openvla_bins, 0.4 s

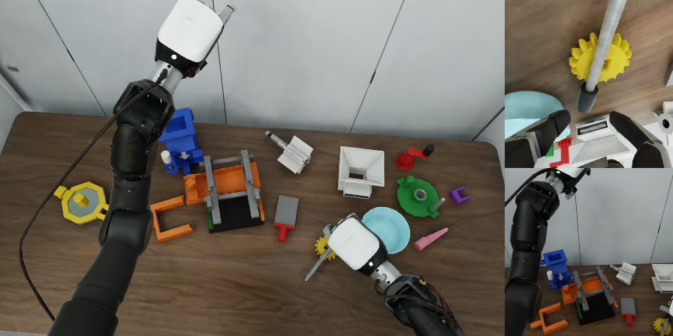R 214 160 971, 18 -15 97, -86 -50 8, 39, tips -6 127 182, -7 184 178, -16 123 108, -30 128 112, -51 130 118. L -70 -253 774, 17 -21 96, 70 -66 -26, 91, tips 55 104 170, 52 218 160, 39 129 100, 54 131 101, 76 130 103. Camera 1005, 0 -44 -90

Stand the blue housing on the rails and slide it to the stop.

128 128 128 128 128 128 116 128 128 128 128 128 128 128 128 128 128 128 128 128 128 128 139 153 160 124 108 175 252 128 128 128 128 128 128 128 128 128 128 128 128 128 128 128
